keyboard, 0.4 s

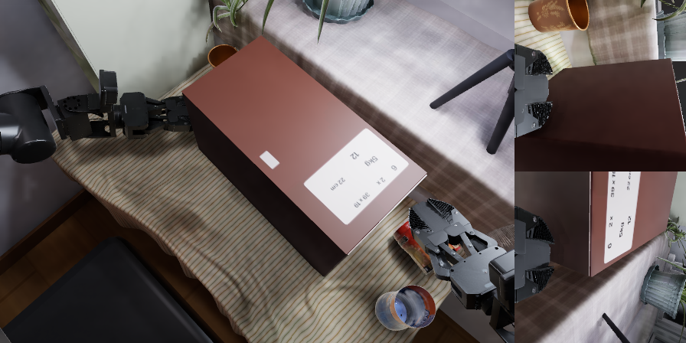R 275 597 199, -30 41 86, 88 -23 41, 0. L -126 698 458, 93 27 24, 24 5 -97, 0. Camera 768, 0 91 41, 100 0 0

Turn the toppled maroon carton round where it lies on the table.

R> a4 f1 w3 L> d2 r1 s1
